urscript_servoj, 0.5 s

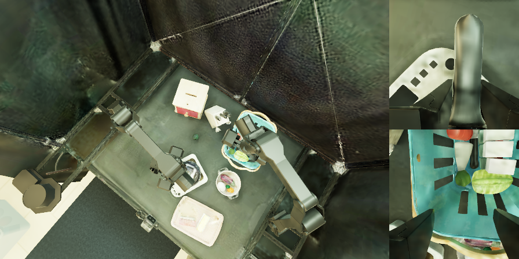R joints -13 104 100 -79 -1 57, 153 -138 175, 4 12 -99, 12 -99 -12, 51. L joints -28 129 111 -80 5 153, -84 66 64, -5 14 -99, 95 30 -1, 18. Camera -68 -57 971, 22 15 -96, 58 -82 0
servoj([-0.2316, 1.8083, 1.7482, -1.3845, -0.0242, 1.0018]) # right
rq_move(103) # right
servoj([-0.4861, 2.2447, 1.9438, -1.4030, 0.0789, 2.6654]) # left
rq_move(202) # left

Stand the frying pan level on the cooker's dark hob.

rq_move(99) # right
servoj([-0.4858, 2.2435, 1.9505, -1.4104, 0.0784, 2.6658]) # left
rq_move(132) # left
